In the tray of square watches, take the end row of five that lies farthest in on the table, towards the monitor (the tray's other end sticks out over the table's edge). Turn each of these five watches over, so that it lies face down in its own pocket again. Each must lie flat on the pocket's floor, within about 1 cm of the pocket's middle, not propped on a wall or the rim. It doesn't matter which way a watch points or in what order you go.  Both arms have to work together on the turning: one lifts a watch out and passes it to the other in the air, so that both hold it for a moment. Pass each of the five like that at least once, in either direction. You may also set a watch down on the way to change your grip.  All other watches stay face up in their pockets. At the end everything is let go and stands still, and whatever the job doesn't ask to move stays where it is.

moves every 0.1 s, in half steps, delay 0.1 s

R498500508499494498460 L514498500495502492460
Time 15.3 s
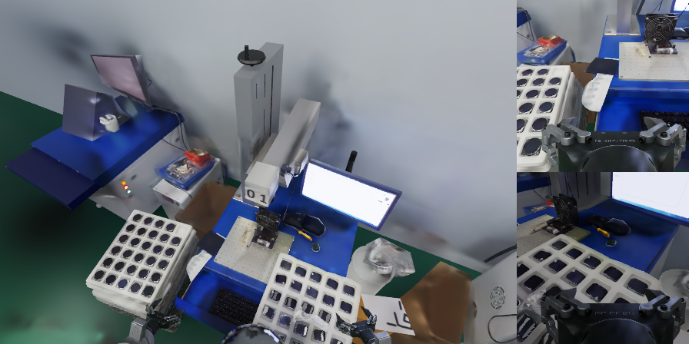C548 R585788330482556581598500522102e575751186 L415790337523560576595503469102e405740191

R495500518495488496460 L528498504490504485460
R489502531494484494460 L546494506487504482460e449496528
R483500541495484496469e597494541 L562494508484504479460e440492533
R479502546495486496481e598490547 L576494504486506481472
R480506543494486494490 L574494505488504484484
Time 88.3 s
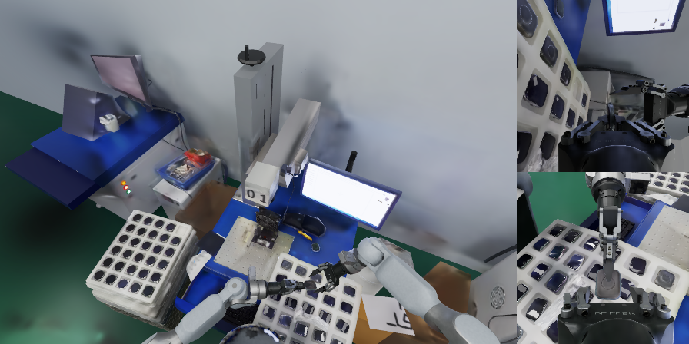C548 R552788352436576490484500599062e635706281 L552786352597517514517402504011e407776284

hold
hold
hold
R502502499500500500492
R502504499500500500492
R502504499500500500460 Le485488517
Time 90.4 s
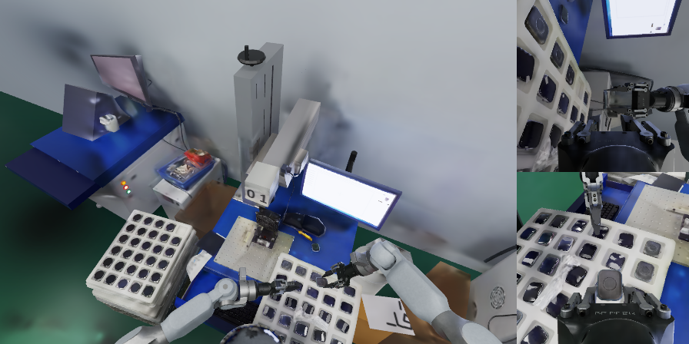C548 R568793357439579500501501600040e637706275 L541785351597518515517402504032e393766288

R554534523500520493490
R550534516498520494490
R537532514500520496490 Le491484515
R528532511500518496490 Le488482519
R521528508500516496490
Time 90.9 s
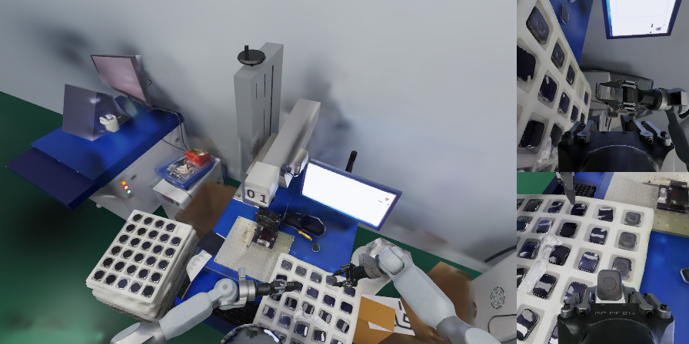C548 R579802361444582510518500598040e637706272 L541785351597518514517402504032e391764290

R513518506499510498490
R507514503499510498490
R505516504501512497490
R501516502501512497490 Le490482518
R499514498499510498490 Le490482518
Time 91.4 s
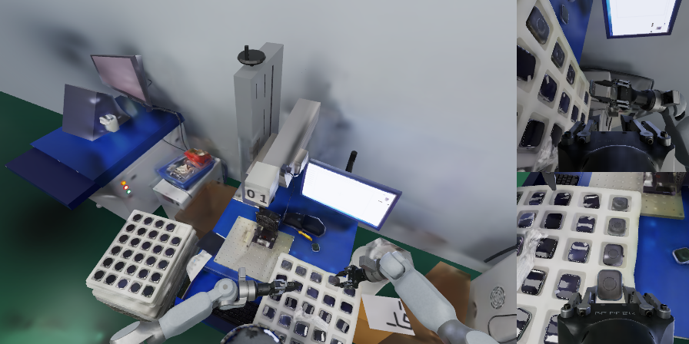C548 R582806362448584516529499596040e638707270 L541784350597517514517402504032e391763291

R497508499500506500490
R497508499500508500490
R498510501501510497490
R497512499501510497490
R494508499500506500490 Le492486514
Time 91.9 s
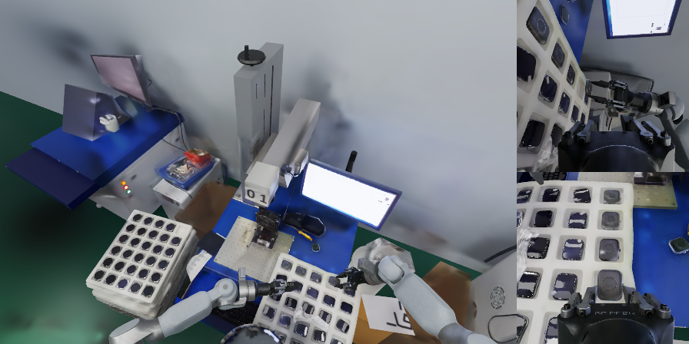C548 R583809363452585520536498593040e638707269 L541785350597518514517402504032e390761293

R496504498 Le494486513
R497500499
hold
hold
R497498502
hold
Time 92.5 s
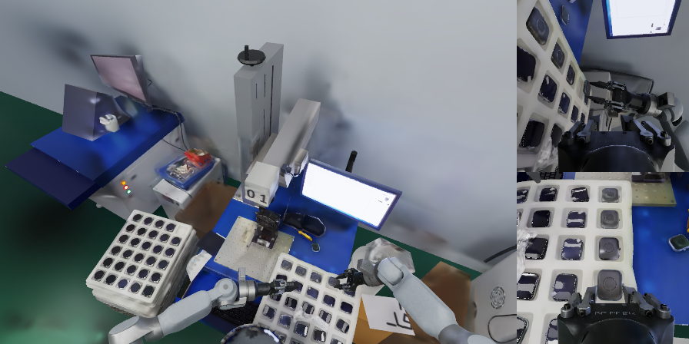C548 R583809362451585520537499593040e638707269 L541785350597518514517402504032e389760294

hold
hold
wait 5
R498508501499496498490
R498518501499494498490
R501526497
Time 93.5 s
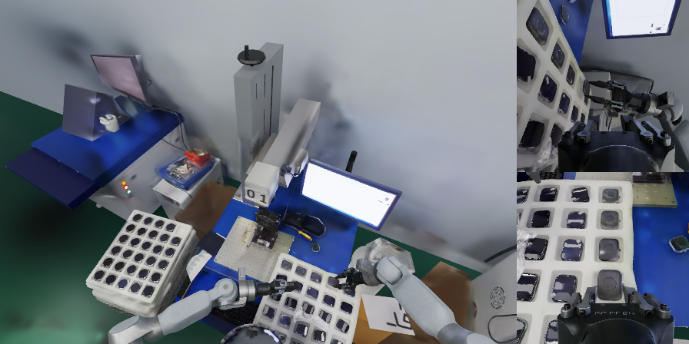C548 R582810363451585520535499594040e638707270 L541785350597518514517402504032e389760294

R506530494
R505522497
R503516498
R503510498
R503508498
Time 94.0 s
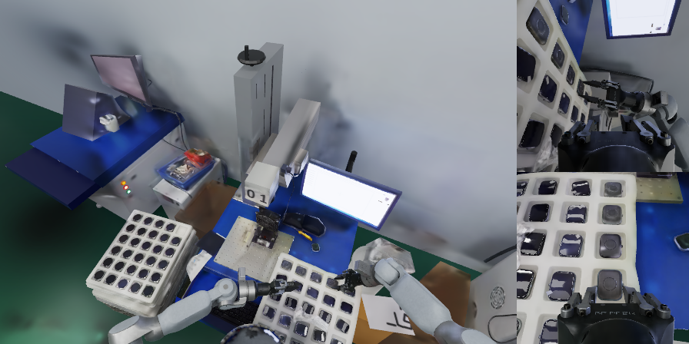C548 R582815362451585519535499594040e637709271 L541785351597518514517402504032e389760294

R503504498500500500514
R503504498500500500506
R503502498
R503500498
R503494498
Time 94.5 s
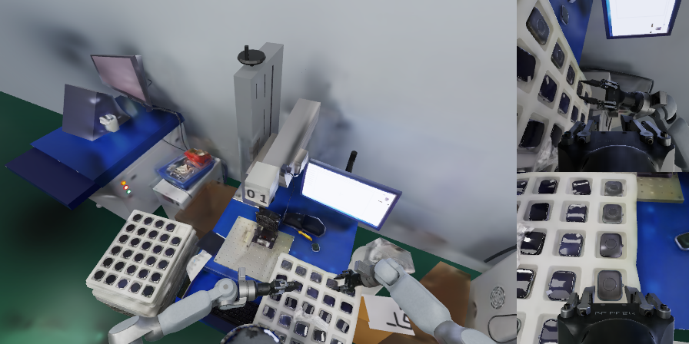C548 R582815363451585519535499594046e638708271 L541785351597518514517402504032e389760294

R502486499
R505474497
R508468497
R525470491502500499506
R538476485502500499506
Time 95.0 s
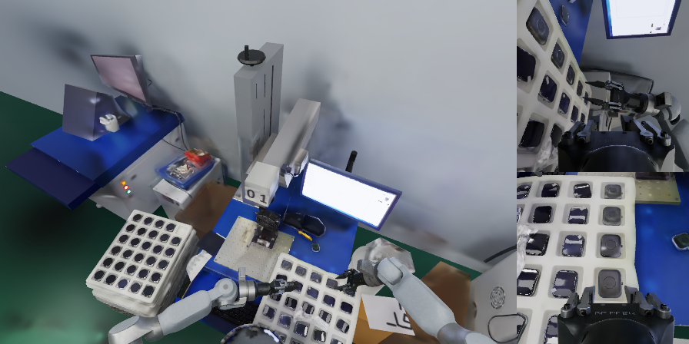C548 R584810361452585519535499594047e638707268 L541785351597518514517402504032e389760294

R548488482500502500505
R544498484
R541502486
R534504486
R521504489
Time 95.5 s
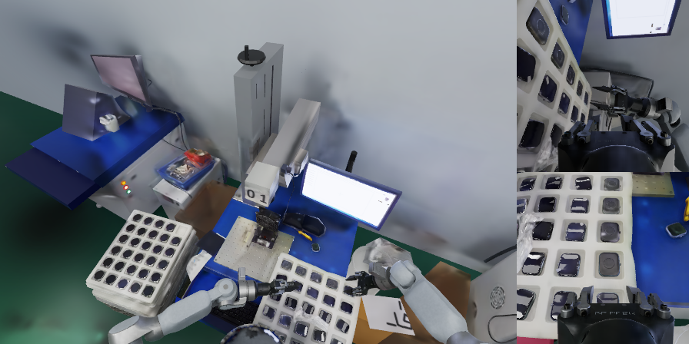C548 R594808358451585520536499593051e639706263 L541785351597518514517402504032e389760294

R518504491
R517504489500502500500
R518504491e500506486
R515504493
R510502496
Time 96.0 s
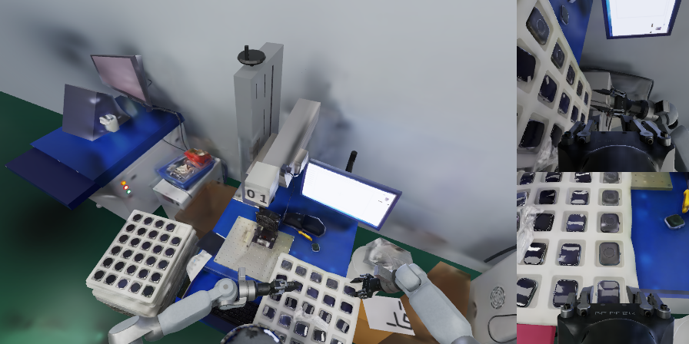C548 R598809356452585520537499593051e639706261 L541785351597518514517402504032e389760294

R511502495500502500491
R513502494500502500491
R513502494500502500494
R508500497
hold
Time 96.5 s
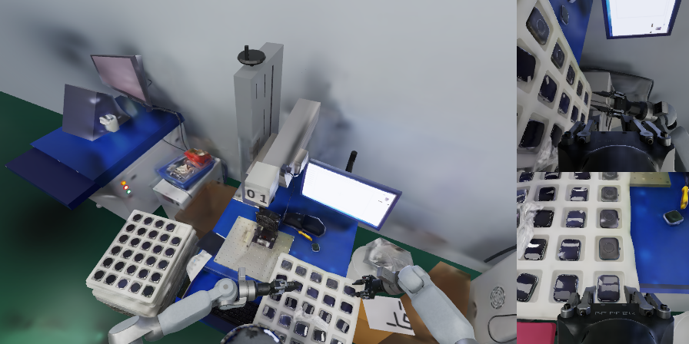C548 R600810355452585521538499593043e639706259 L541785351597518514517402504032e389760294

hold
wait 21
R499510498
R501520497
R501528497
R501530497
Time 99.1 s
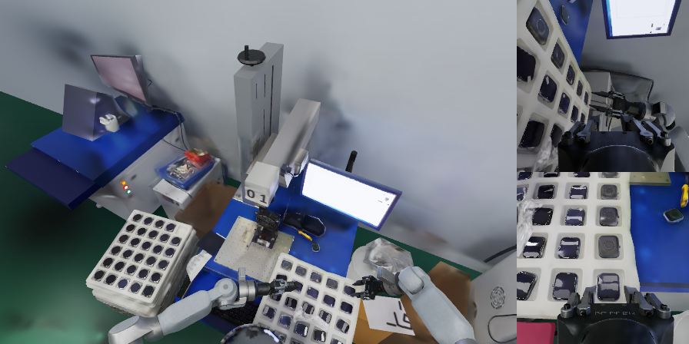C548 R600812355452585521538498593043e639706260 L541785351597518514517402504032e389759294

R499524498
R500518500
R500512500 Le496490509
R500508500 Le495490510
R499506498500502500460
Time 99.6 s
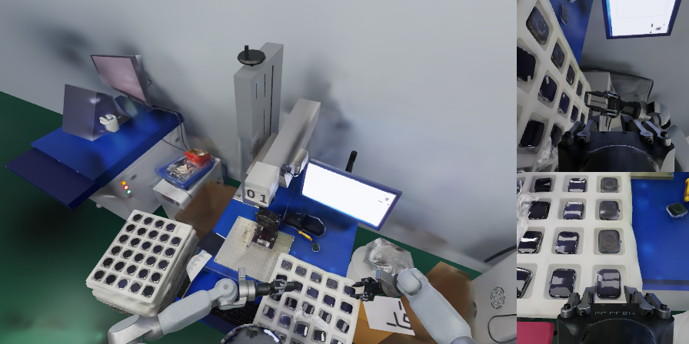C548 R601816355452585521538499593043e639707261 L541785351597518514517402504032e389759295

R497504499500502500460
R498504497500500500462
R498504497500500500462
R498504497500500500462
R498492497
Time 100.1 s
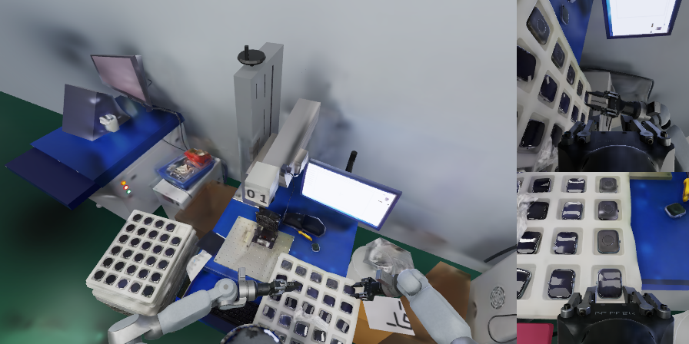C548 R601816355452585522539498592039e639707261 L541785350597518514517402504032e389758295

R499480498
R496460500498498501490
R492444505501496502490
R472436508504490502490
R455436504502484503490
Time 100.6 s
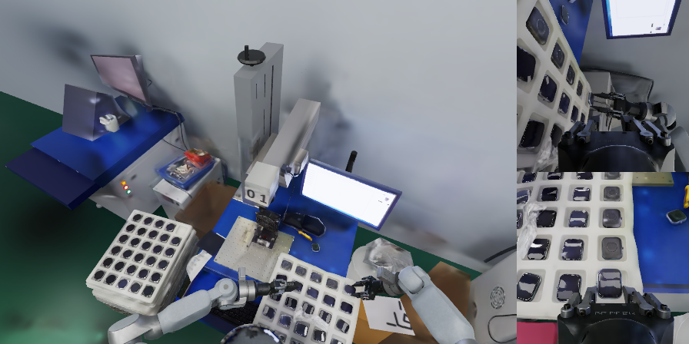C548 R598807353451585519536500593039e639706260 L541785350597518514517402504032e389758296

R455446507503484505490
R449456509503484505490 Le496492509
R440460502503482505490 Le496490509
R429458504503480505490
R455472504502488503490
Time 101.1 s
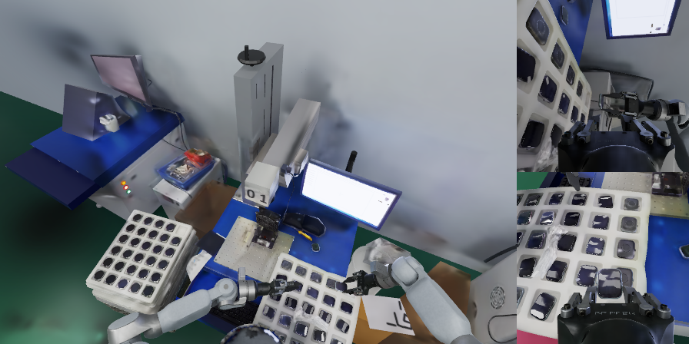C548 R584797353445583511521501598039e639706262 L541784351597518514517402504032e388757297

R453476504502488503490e498514515
R441476500500484504490e497518521
R423472501503478508490
R452482502500486504490
R452484502500486504490 L509502504
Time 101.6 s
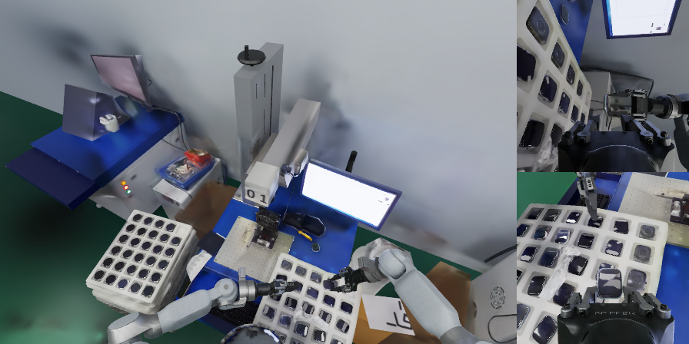C548 R571793353441581504508501600039e638708267 L541785350597518514517402504032e389757297

R444480502503484505490 L515502505
R440480502503482505490 L518504503
R461484501502488503490 L511504503
R467486504502488503490 L515506502
R471488502502488503490 L519506504
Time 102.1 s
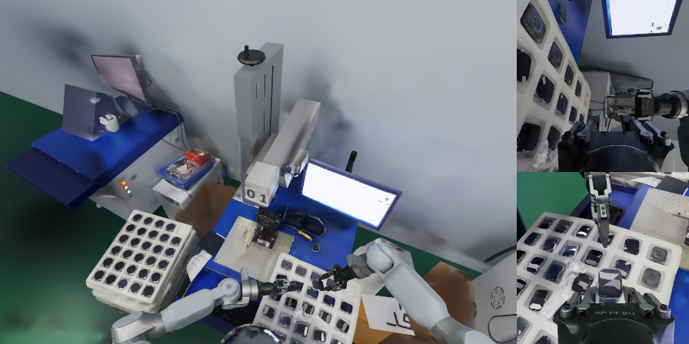C548 R560790352438579497496501600039e637710273 L545785351597517515517402504032e391759298

R470488505502488503490 L521506503
R479490504502490503490 L517506504
R483490506502492503490 L514504503
R493492507 L508504502
R493492507 L508504502
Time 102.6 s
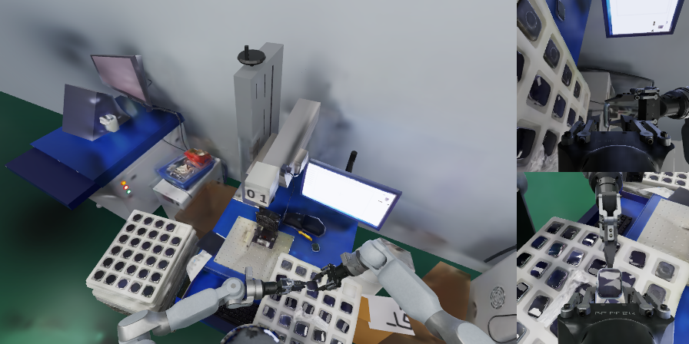C548 R555789352437577492488501599039e636711278 L549785352597517514517401504032e394761300

R492492505501496502490 L510504501
R488490503501494502490 L513504501
R487490506502494503490 L513504501
R493492507 L508504502
R497494507 L506502501503500501492
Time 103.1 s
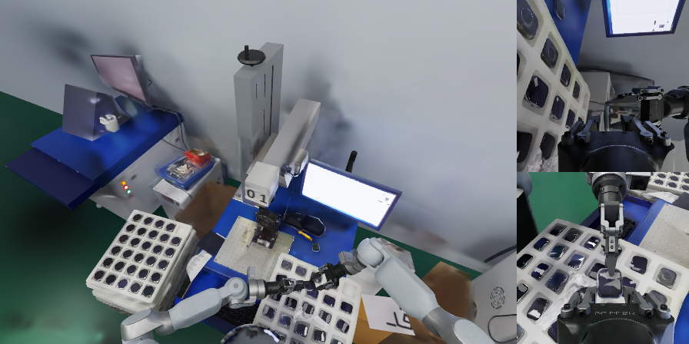C548 R552789352436576490484500599039e635712279 L551786352597517514517401504032e396761300

R500494504 L504504502503500501492
R500494504 L504502500500500500469
R499496503 L502500499500500500474
L502500499500500500484
L502498499500500500490
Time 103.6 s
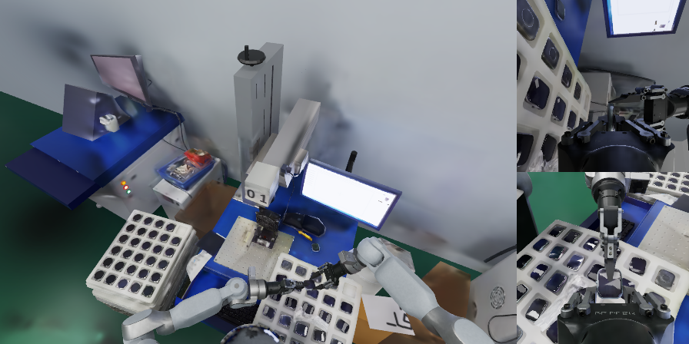C548 R552788352436576490484500599039e635712280 L551787352597518515517402504011e397762301

L502498499500500500490
L502498499500500500490
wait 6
R500500500500500500524
R500498500500500500524
R500500500500500500521 L500498500531506504490
R500502500500498500507 L497502502563510510490
L496504505587514514490
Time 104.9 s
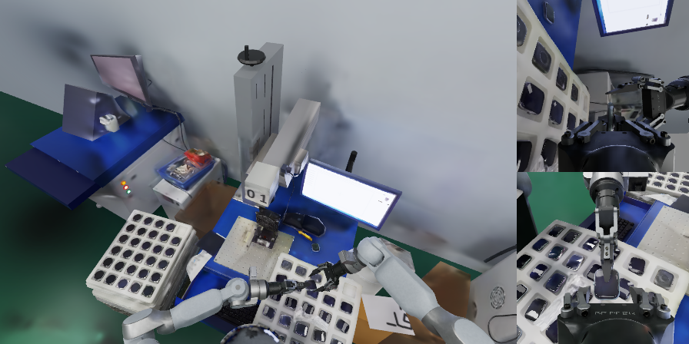C548 R552788352436576490484499599061e635712280 L552786352597517515520404480011e397761302

L497504502601518517490
L497502502606520518490e496488512
L496502500608520517490e495490508
Re500486504 L497500502607518516490
Re500486504 L497502499608518517490
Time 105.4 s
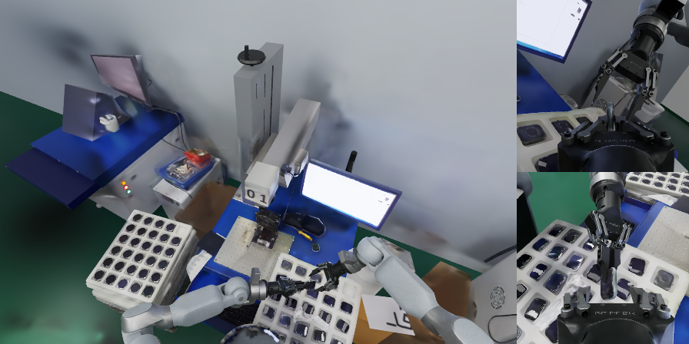C548 R552788352436576489484500599061e635711280 L552786352597518515520468407011e395757306

L498502501606520518490
L497502499606520518490e496488509
R499500503 L497500502608518517490e497494502
L496502500605518517490
L497502499605520517490
